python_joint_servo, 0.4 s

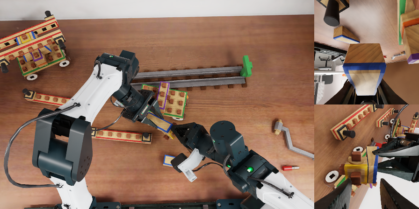R joints 37 54 24 -3 -14 -103, 218 -32 163, 49 69 -53, 27 46 85, 39. L joints -20 112 84 -76 45 -67, 261 31 146, -40 -62 -68, 81 -58 5, 31. Camera 31 29 898, 35 0 -94, -3 -100 -1
right.servo_j([0.643, 0.940, 0.414, -0.057, -0.251, -1.797])
right.gripper.move(0.039)
left.servo_j([-0.341, 1.959, 1.469, -1.323, 0.785, -1.166])
left.gripper.move(0.031)

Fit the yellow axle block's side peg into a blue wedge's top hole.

right.servo_j([0.545, 0.752, 0.505, -0.463, -0.269, -1.679])
left.servo_j([-0.342, 1.965, 1.483, -1.334, 0.795, -1.161])
left.gripper.move(0.000)
